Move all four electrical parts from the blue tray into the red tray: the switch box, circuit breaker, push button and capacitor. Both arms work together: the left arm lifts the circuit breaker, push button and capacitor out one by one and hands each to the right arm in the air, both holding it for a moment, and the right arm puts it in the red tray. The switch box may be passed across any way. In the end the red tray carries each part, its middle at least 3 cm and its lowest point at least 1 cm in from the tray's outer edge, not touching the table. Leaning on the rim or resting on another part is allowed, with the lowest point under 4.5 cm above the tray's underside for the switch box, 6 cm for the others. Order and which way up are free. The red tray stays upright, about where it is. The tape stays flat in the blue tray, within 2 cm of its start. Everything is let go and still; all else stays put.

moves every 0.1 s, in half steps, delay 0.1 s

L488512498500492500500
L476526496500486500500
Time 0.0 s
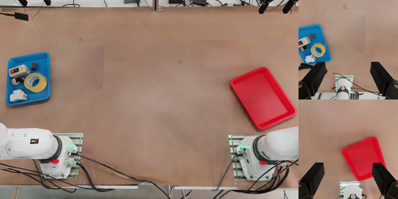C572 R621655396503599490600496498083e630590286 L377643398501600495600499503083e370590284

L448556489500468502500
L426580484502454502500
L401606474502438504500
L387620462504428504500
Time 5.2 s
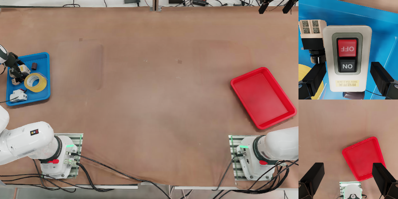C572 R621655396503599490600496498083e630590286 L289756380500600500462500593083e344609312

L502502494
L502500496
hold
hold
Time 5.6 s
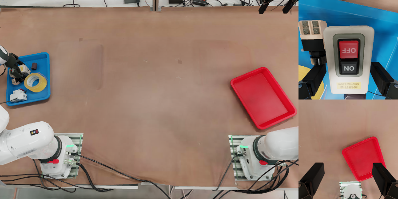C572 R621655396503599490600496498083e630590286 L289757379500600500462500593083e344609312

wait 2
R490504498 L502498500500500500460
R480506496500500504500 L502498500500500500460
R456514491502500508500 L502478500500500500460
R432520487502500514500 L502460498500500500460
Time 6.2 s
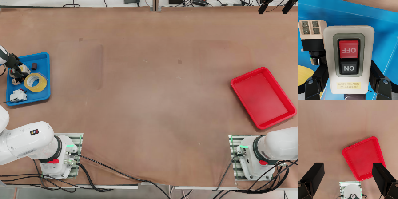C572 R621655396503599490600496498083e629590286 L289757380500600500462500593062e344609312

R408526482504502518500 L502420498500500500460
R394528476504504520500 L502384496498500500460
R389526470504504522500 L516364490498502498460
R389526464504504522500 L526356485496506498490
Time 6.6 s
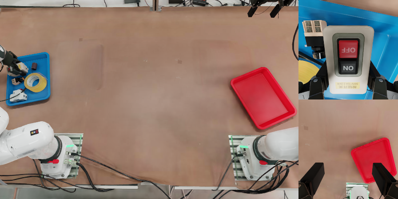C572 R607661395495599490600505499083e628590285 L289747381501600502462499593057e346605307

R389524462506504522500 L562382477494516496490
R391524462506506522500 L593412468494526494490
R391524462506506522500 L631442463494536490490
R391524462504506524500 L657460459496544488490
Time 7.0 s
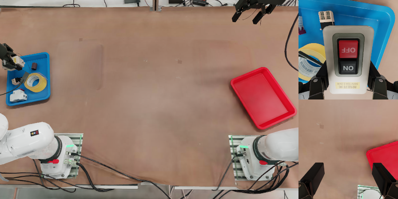C572 R593665392486599491599514499083e628589282 L298734381505600502469499595057e351598299

R393524464504506524500 L673466460498550484490
R393524464504506524500 L681464460500550482490
R393524466506506522500 L683460462504550480490
R393524464506506522500 L683456464506550480490
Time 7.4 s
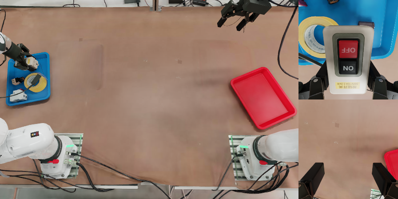C572 R575671389473596492596527499083e626589280 L326730378514599500497500600057e358592290

R393522464504506522500 L681454464508550480490
R395522464504506522500 L681454464508550480490
R397520466504506522500 L681454464510548480490
R397520466504506522500 L679456466512548480490
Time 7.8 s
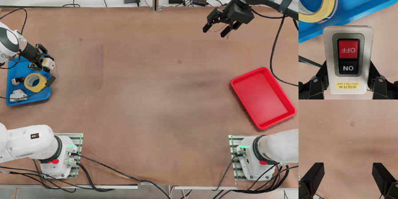C572 R561675385465593493594535499083e625589279 L350727375523597500519495598057e364590283

R395520466504506522500 L679456466512548480490
R395522468504506522500 L679456466514548480490
R395522470504504524500 L679456468514548480490
R395524472504504524500 L679456470516548480490
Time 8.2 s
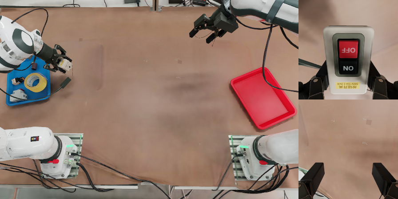C572 R543680381454589496589546498083e623589278 L381723371534594500544484588057e369588275

R394526476506502524500 L677456470518548480490
R394530478506502522500 L677456470518546480490
R392532480504502522500 L677458472520546480490
R392532480504500522500 L677458474522544480490
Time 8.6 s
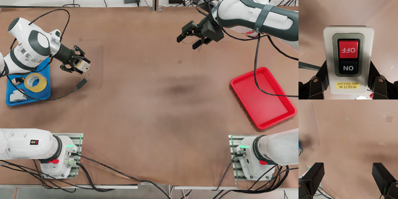C572 R530683377446584498584554498083e622589279 L405719368543590499560472575057e372587272

R390530482504500524500 L674460478524544480490
R390530484504500524500 L674460480526542481490
R394528486504502522500 L676460484528542481490
R396528486504502522500 L678458488528542479490
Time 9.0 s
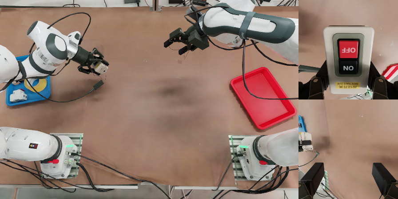C572 R514688373437578498578563499083e618590282 L432715363552586499572458556057e375587270

R412522488504502518500 L682458492530542479490
R424516492504502516500 L686462496530542479490
R448504501504502512500 L690468500530540479490
R466494507502500510500 L692472502528540479490
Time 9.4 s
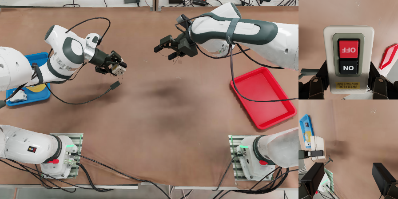C572 R503693370432573500573568499083e615592286 L457710359560580500576443531057e378587270

R478488512502500508500 L686476504528536479490
R484486512502502506500 L678478506526534481490
R486488510502502506500 L644482509520526484490
R486488510 L612484512516518486490
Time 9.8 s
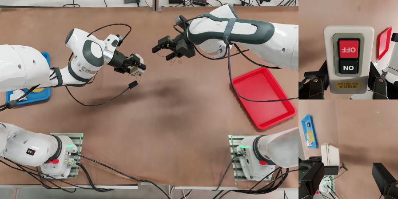C572 R501693370431572500572569499083e614593287 L482707356567574500574433507057e383589276

R488492508 L572486515508510490490
R490496506 L544488517504506492490
R494500502 L528488517
L524488514
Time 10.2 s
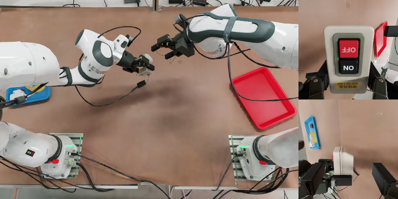C572 R500692371429571501571571499083e614593288 L490706356569572499572431499057e386591281

L522488512
L522488512
L520490510
L516494506
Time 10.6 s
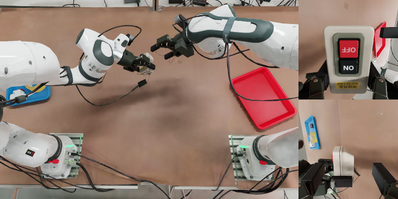C572 R499692371429571501571571499083e613593288 L492705357570571500571430499057e386591281

L510498502
L504500498
hold
L498498496
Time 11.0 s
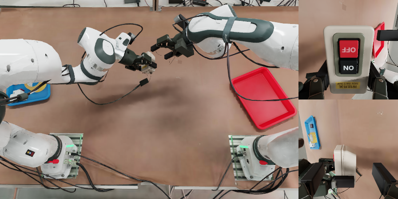C572 R500692371429571501571571499083e613593288 L493705358571571499571429499057e387591283

L498498496
L498498496
L498498498
L498498498
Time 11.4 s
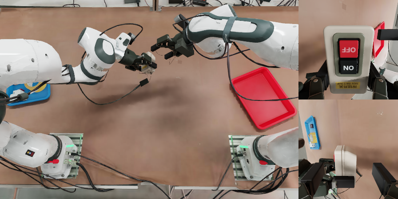C572 R500692371429571501571571499083e613593288 L493705358571571499571429499057e387591283

L496498498
L496498498
L496498498
R496498494 L498498498
R492498490 L498498498
R476510486 L498498498
R460522483500498498500 L498498498
R450538489 L498498498
R444552495 L498498498
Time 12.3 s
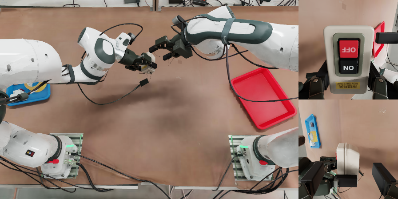C572 R497693369429571501571571500083e613593288 L493705358571571499571429499057e387591283

R442556503 L498498498
R444556507 L498498498
R452548509 L498498498
R458540509 L498498498
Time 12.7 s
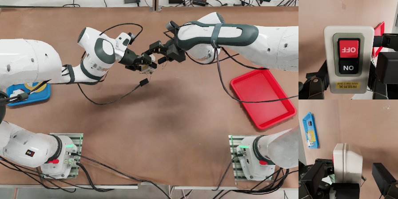C572 R490700368430571500571570500083e609596293 L493705358571571499571429499057e387591283

R470526507 L498500498
R478518506 L496500498
R484510504 L496502498
R488508504 L496502498
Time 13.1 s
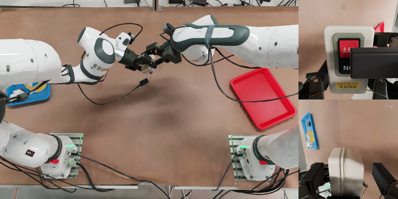C572 R487703369429571500571571499083e607598296 L493705358571571499571429499057e386591282

R490506502
R490508502
R490508502
R490508502
R492510502
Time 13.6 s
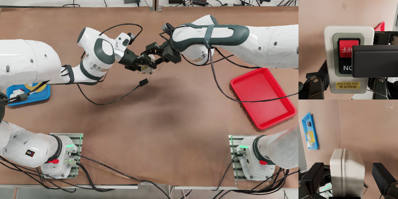C572 R487703369429571500571571499083e607599297 L493705358571571499571429499057e386591282

R496508502
R500508504
R504504504
R504502504
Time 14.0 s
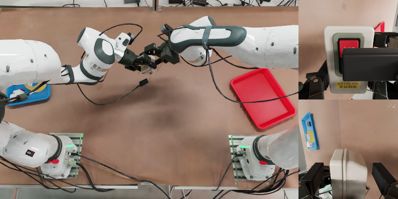C572 R485704369429571500571571499083e606599297 L493705358571571499571429499057e386591282

R504500502
hold
hold
R500498496
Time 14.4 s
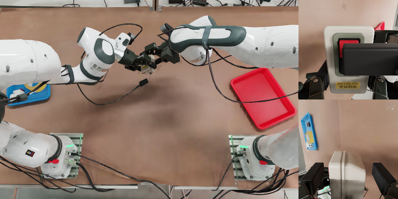C572 R486704369430571501571570500083e606599297 L493705358571571499571429499057e386591282

hold
hold
hold
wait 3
R502498498500500500460
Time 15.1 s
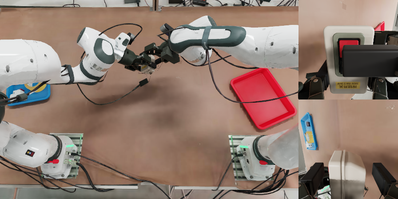C572 R486704369430571500571570500083e606599297 L493705358571571499571429499057e386591282

R502498498500500500460
R502498498500500500460
R502498498500500500460
R506502498500500500460
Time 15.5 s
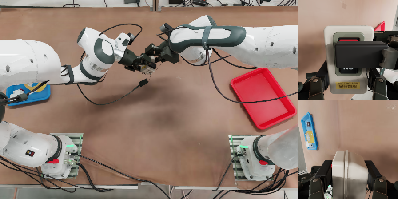C572 R485703369430571500571570500055e606599297 L493705358571571499571429499057e386591282

R506502498500500500460
R506502498500500500460
R506502498
R506502498
R506502498
R506502498
R506502498
R506502498
R506502498
R504502498
R504502498
R504504498
R504504498
R502504500
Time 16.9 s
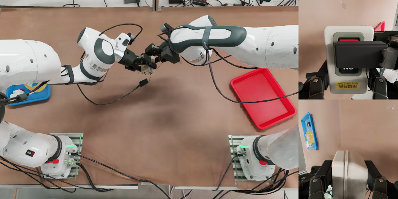C572 R486703369430571500571570500055e606599297 L493705357571571499571429499057e386591282

R502504500
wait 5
L500498504500498500520
L498498504500498500520
L498496504500498500520
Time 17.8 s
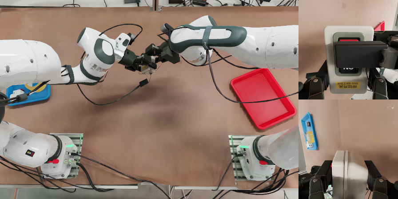C572 R486704369430571500571570500055e606599297 L493705358571571499571429499063e386591282

L496498502500498500514
R486484504 L484494492
R476474506 L474490483
R476474506 L446472481498502504500
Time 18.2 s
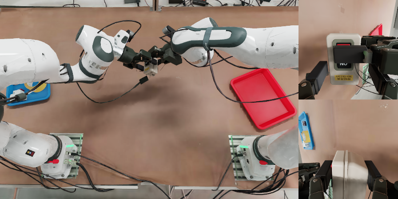C572 R489707368431573500573569500055e606599297 L493702361572570501570428499077e385591281

R480478504 L422458476498504506500
R510490500500500498490 L385468474502510510500
R540504497500500494490 L359482471506514516500
R586516494502498488490 L335514467510518520500
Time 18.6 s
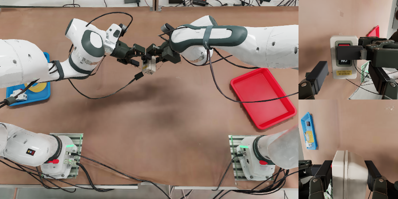C572 R487703369430571501571570501055e607598296 L482693363572570502570428497077e381588273

R628526489502496482490 L323538466514522524500
R668532485504492476490 L311556466517528526500
R692532482507490474490 L305562468519532528500
R702532478509488472490 L303562470517534528500
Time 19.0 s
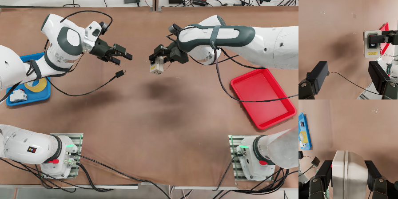C572 R503707370435576501576565503055e611595292 L456696364564577502576437486077e375587264

R705532474509486470490 L305558470517534528500
R703534470507486470490 L307556472517536526500
R701534470507486470490 L311554472517536526500
R699534470507486470490 L311554470515538526500
